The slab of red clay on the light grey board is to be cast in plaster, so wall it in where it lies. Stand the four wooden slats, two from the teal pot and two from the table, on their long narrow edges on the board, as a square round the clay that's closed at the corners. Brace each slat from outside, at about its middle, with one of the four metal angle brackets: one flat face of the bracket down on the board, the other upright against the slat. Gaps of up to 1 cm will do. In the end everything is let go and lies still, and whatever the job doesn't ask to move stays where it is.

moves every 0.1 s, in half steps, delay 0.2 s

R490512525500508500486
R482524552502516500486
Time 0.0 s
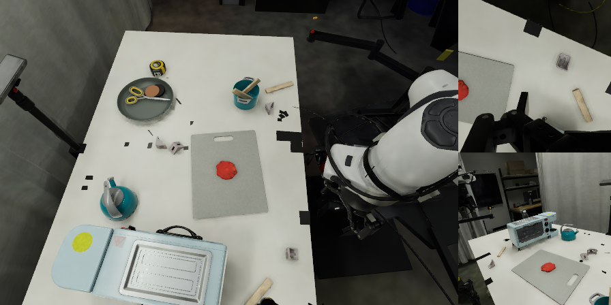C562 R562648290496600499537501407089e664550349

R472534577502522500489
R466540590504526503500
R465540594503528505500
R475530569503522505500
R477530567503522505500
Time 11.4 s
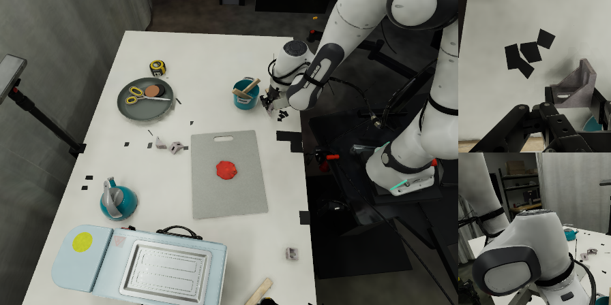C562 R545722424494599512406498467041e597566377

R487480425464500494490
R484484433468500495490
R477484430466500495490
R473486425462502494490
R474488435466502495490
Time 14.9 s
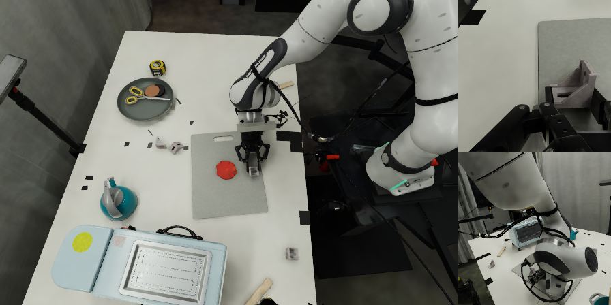C562 R525727351508558419400501491041e586590395

R492498511
R497498508
R501498504
hold
R504498501
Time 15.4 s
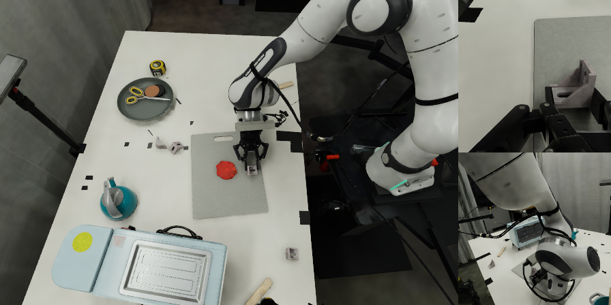C562 R523727353507558419400500491041e586591395

R504498499
R504498499
hold
hold
hold
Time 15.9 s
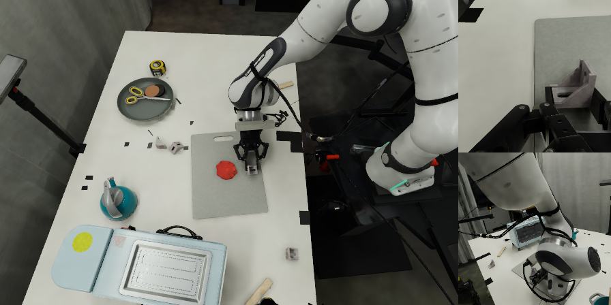C562 R523727353507558419400500491041e586591395

hold
R502498500500498500527
R502498500500498500527
R500498502500498500527
R500500502500500500520
R502490502500500500511
R504482501
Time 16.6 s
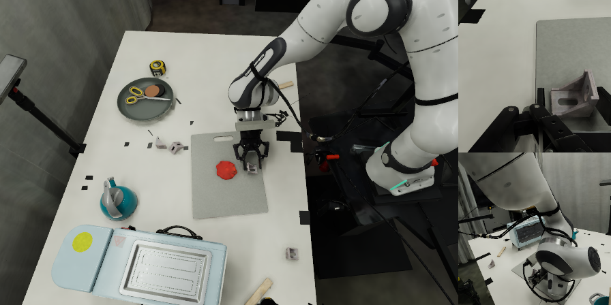C562 R523727353508558419400500490061e586591395

R506458501
R508436501
R495420507504506501500
R482410511506512501500
R459426518506524499500
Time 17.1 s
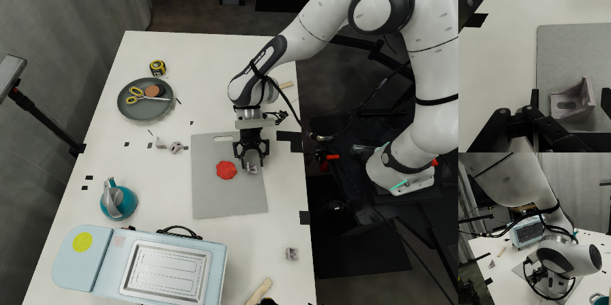C562 R523725353509557418401500489068e587590395

R440446523506532499500
R438468523506534499500
R427488527506538499500
R414498531504542501500
R403502536504544501500
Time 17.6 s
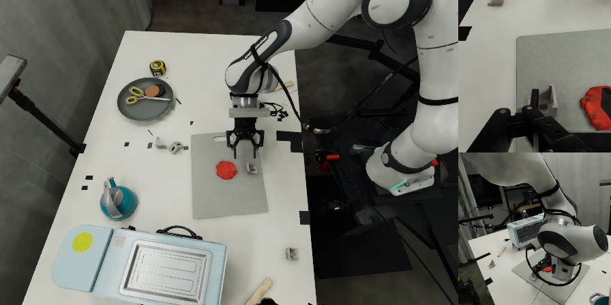C562 R514713357500561421400499500068e589582391

R425504525502534500500
R421510524500534500500
R413514527500538502500
R400516531500542502500
R421514524498534500500
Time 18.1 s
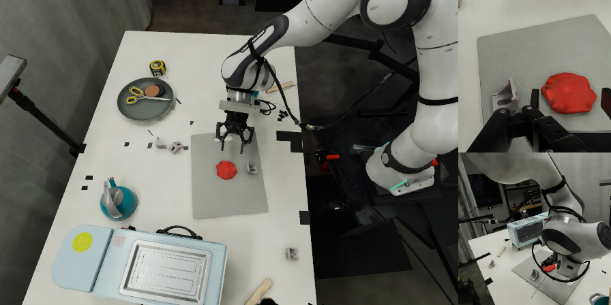C562 R502713363485562423402498518068e589583391

R419514526496534501500
R410514531496538501500
R399514537493542503500
R421512528494534501500
R418514530492534501500
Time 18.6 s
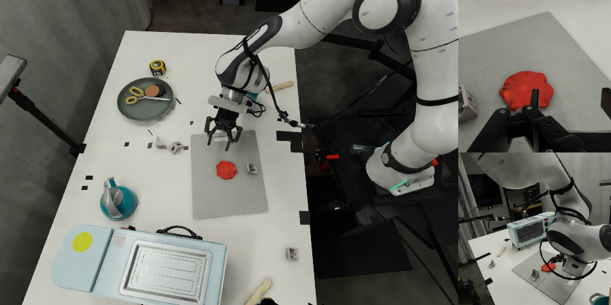C562 R489713368472562427406497534068e587587392

R412514533491538503500
R401516539490542502500
R422514530491534503500
R420516532490534502500
R420516534488534502500
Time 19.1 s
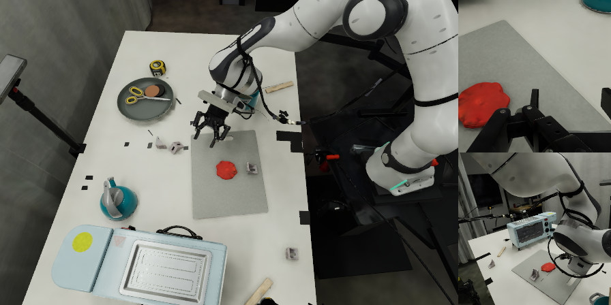C562 R474714374456558431414496551068e584594394

R419516536488534502500
R426516535488532502500
R443516528490528500500
R450514525492524501500
R456512523492522499500
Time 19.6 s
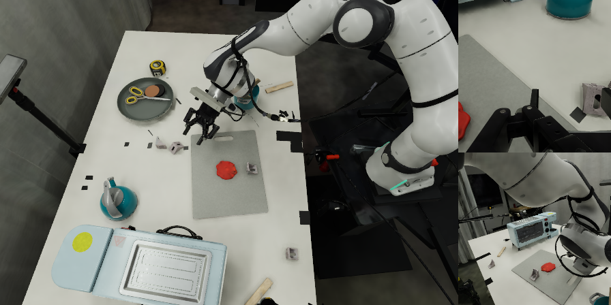C562 R462715378445552435422497563068e581601396

R458512522492522499500
R462512520492522499500
R467512519492520499500
R471512520494518499500
R471512520494518499500
